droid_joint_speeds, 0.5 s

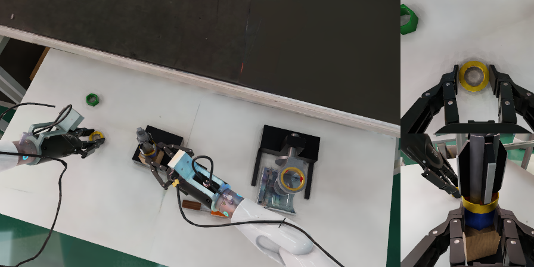R joints 53 -73 -65 60 -32 -23 -29, 456 187 121, 41 87 -27, 91 -42 0, 35. L joints -79 29 94 -56 43 30 -21, 494 382 16, 51 -27 -82, -46 -89 0, 41. Camera 232 5 931, 34 7 -94, 20 -98 0

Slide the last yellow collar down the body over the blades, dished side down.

[0.00, 0.00, 0.00, 0.00, 0.00, 0.00, 0.00, 1.00, -0.27, -0.10, 0.13, -0.17, 0.14, 0.13, -0.18, 1.00]
